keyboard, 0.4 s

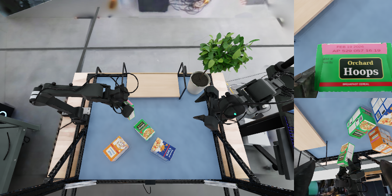R 227 579 207, -61 78 12, -26 -5 -96, 80. L -121 729 281, 41 90 13, 67 -21 -71, 68. Camera 920, 0 91 41, 100 0 0

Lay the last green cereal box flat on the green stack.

L> d22 r22 s23 k6 q6 j1 x4
